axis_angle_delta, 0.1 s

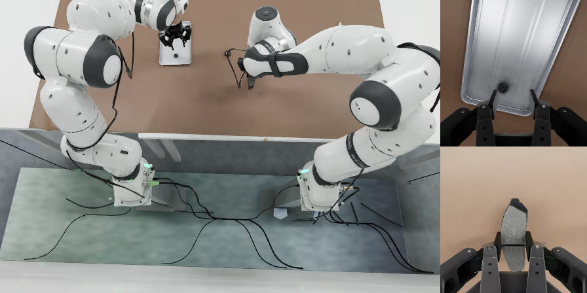R 395 -104 65, 0 0 -100, -18 -98 0, 35. L 539 226 55, 0 -1 -100, 34 -94 0, 49. Camera -230 24 1069, 29 0 -96, 3 -100 1

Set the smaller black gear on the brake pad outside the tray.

right position: 0.0 0.0 0.0; gripper: 0.0
left position: -0.5 -0.1 0.0; gripper: 4.9
